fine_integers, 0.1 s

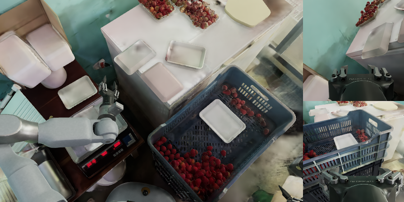R 294 -578 332, 68 40 -61, 49 -87 -2, 102. L 604 262 293, 91 25 -33, -5 -73 -69, 54. Camera 156 -39 1283, 36 7 -93, 20 -98 0
29383,-57768,33184,-25376,-6560,-12430,10180,60436,26164,29283,-20891,5887,-13151,5443

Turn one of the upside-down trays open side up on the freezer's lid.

29383,-57768,33184,-25376,-6560,-12430,10180,62181,25471,27581,-19804,7197,-12404,5430
